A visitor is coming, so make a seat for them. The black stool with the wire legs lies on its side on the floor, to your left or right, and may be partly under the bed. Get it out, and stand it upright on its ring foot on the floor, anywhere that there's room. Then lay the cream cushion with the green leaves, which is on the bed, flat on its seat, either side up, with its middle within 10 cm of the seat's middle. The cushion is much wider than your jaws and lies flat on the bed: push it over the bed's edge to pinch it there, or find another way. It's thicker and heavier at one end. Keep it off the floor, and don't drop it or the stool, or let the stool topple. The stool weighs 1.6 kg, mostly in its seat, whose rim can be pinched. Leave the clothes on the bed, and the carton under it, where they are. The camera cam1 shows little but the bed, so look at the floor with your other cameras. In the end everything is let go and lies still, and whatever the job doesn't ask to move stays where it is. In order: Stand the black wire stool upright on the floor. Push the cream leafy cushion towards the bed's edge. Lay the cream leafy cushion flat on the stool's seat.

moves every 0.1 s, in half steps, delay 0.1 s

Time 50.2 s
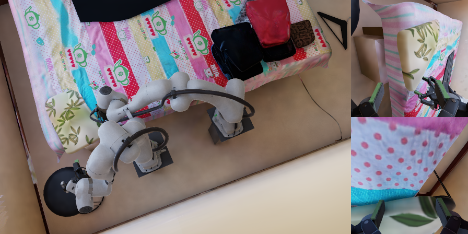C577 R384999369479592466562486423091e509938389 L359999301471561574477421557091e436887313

R545390560508498502500
R569372575507496504500
R591368584507494504500
R604370584507494504500
R611374580507494504500
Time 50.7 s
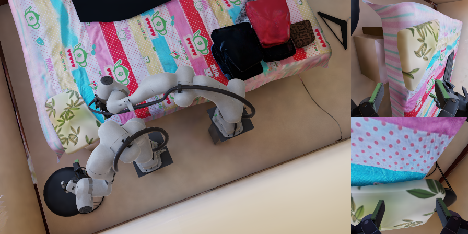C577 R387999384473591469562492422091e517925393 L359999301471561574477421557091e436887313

R613378574505494506500
R612380572504494507500
R610382571504494507500
R608384571504494507500
R598400557505494506500
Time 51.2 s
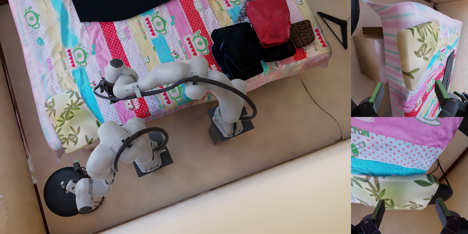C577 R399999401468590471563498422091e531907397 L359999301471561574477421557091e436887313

R587416545503494505500
R567452520
R549480503
R536502492
R527510487
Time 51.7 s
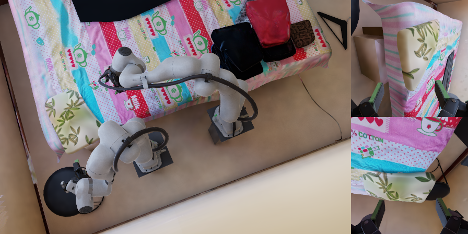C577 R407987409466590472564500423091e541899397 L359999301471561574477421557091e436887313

R524510489
R522506490
R517502491
R512498495
R507496498
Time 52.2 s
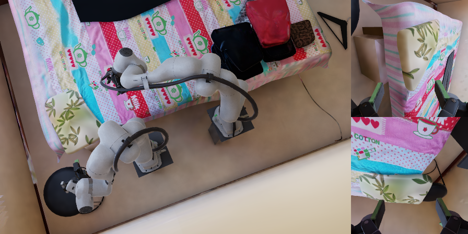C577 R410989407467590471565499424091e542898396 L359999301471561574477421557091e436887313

hold
hold
R495502503
R493504502
R493502502
